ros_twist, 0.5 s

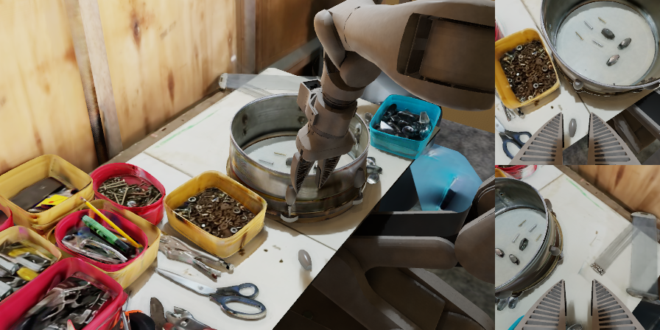R 535 -263 216, 30 26 -92, 64 -77 0, 41. L 382 219 174, 22 -13 -97, -61 -79 -3, 40. Camera 49 1015 881, 40 -68 -61, -86 -51 0

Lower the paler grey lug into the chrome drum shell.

right_twist: {linear: {x: 0.000, y: 0.000, z: 0.000}, angular: {x: 0.00, y: 0.00, z: 0.00}}
right_gripper: {position: 0.042}
left_twist: {linear: {x: -0.039, y: 0.058, z: -0.063}, angular: {x: 0.03, y: 0.08, z: -0.14}}
left_gripper: {position: 0.042}
